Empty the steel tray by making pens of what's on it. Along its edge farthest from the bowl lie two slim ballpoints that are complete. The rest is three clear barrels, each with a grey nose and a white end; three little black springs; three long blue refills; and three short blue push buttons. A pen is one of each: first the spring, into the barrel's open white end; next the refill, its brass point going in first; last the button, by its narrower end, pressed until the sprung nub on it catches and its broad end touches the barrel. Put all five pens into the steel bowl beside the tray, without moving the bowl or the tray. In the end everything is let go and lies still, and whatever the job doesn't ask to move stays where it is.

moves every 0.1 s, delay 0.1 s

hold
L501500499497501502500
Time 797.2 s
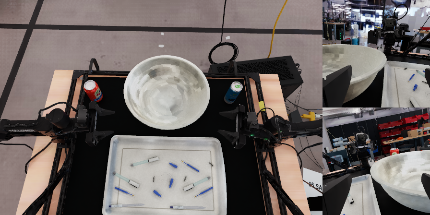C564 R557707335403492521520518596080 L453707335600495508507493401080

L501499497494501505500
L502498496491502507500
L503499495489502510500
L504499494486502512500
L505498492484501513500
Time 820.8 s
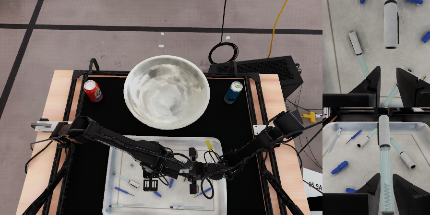C564 R514740292407536503502497600013 L491730293499600501498501400016

hold
L500500499
L498502496500502499500
L496503493500503497500
L494505488500504495500
L492505486500505493500
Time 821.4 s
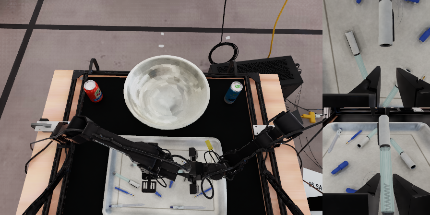C564 R514740292407536503502497600013 L490731291502600501495501400016

L488508483500506492500
L485509482500507492500
L481510482499507492500
L479511483499507491500
L476513484498508490500
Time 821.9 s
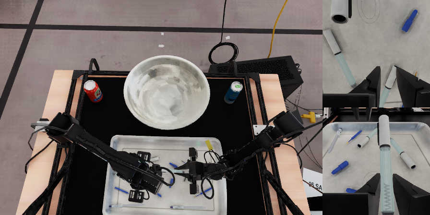C564 R514740292407536503502497600013 L482735282516599500484502401016

L474514486498508489500
L471514488498507490500
L470514491498507490500
L470515493497507491500
L471515496497507491500
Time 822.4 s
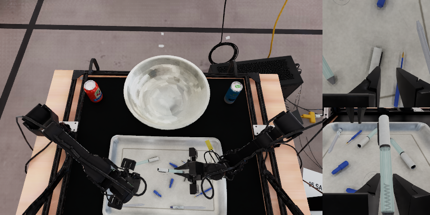C564 R514740292407536503502497600013 L468741277533594493472503404016

L472513499496506492500
L474512500497505493500
L478510501497505494500
L482509501498504495500
L487507502498502496500
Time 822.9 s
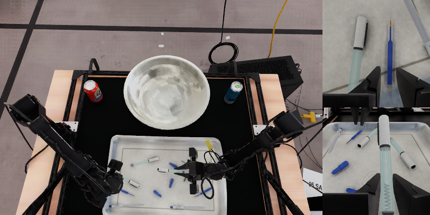C564 R514740292407536503502497600013 L456747277543589484463502407016

L493504501499502497500
L497502501
hold
hold
hold
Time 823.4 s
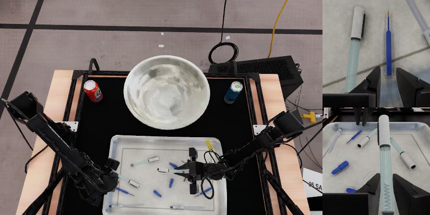C564 R514740292407536503502497600013 L453749277546587482461502408016

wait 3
R501500500 L504503497500499500500
L507507495500498500500
R500500501500500499490 L508507494
L507507495500498500500
R500499500500500498490 L504507496
L502508498
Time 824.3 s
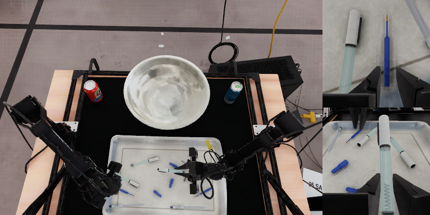C564 R514740292407537503502497600013 L456752275546587483463502407016

R500498500500500498490 L500506500
L500505500
R501499500500500498490 L500506500
L500507500
R500499500500500497490 L499505501
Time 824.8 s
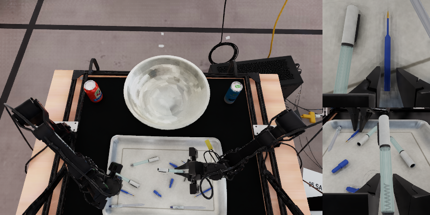C564 R514740292408539503502497600013 L456754275546587483463502407016

R501499500500500497490
L499502501500500501483
L499502501500500501483
L499502501500500501493
L499502501501500500495
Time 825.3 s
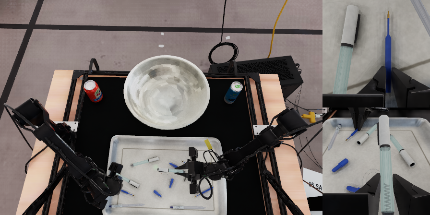C564 R514739293409541503502497600013 L456755275547587483464501407006

L499501501500500500495
L500501501500500501495
L500499501
L499497500
L499496500
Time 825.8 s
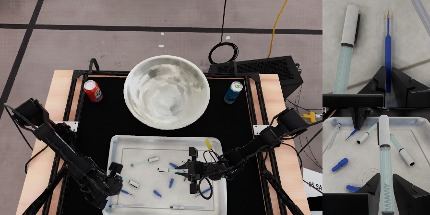C564 R514740293409541504502497600013 L456755275546587483464501407006

L500494499
L501494499
L501494499
L501494499
L502493498
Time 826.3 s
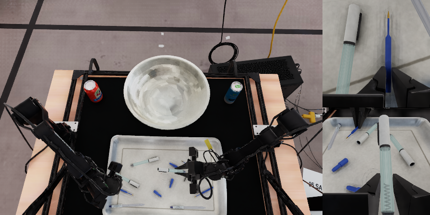C564 R514739293409541504502497600013 L456753275545588484463501407006

L502492498
L501493499
L501493499
L501493499
L501495499
